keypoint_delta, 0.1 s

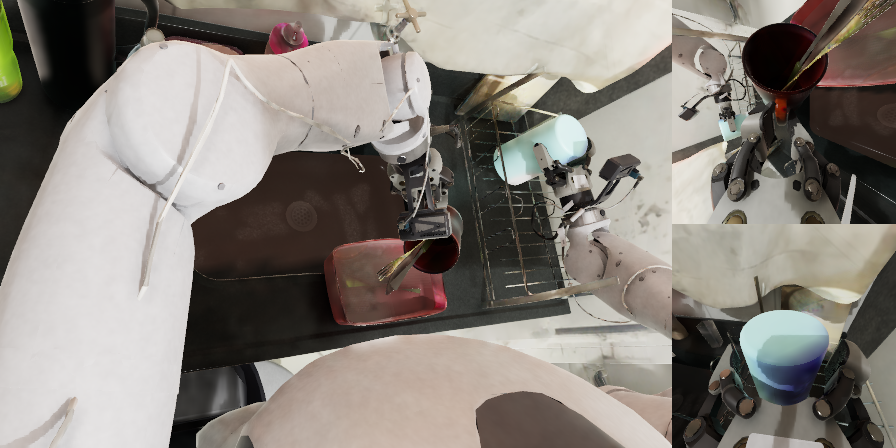R 726 518 411, -32 -6 94, 95 0 32, 119. L 428 548 238, 73 62 -29, -65 76 -1, 13. Camera 720, 41 86 29, 90 -43 0

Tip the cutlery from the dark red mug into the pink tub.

R501497494496500499505500502 L519504495505492497486511486
